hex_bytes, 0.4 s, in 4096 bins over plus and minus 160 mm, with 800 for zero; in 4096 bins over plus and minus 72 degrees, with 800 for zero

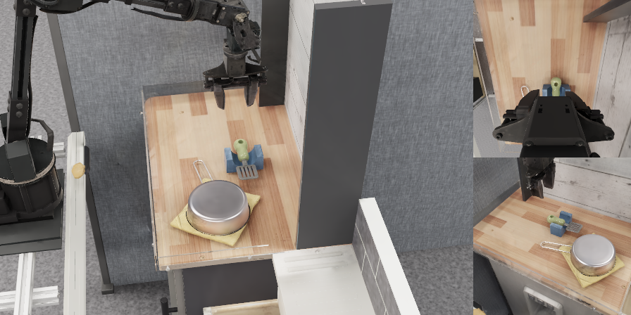R -6 726 914, -1 100 0, 99 1 15, 34. Camera 837, 0 68 73, 100 0 0

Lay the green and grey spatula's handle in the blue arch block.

done
